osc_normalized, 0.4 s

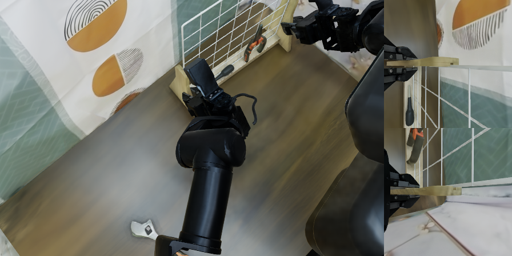R 330 -419 94, 68 -17 -71, -25 -97 -1, 14. L 412 -77 96, 68 -17 -71, -25 -97 0, 14. Camera 178 213 944, 20 -25 -95, -78 -62 0

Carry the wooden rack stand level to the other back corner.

[-0.003, -0.003, 0.056, -0.002, -0.001, 0.001, 1.00, 0.004, 0.004, 0.064, 0.000, 0.000, 0.000, 1.00]
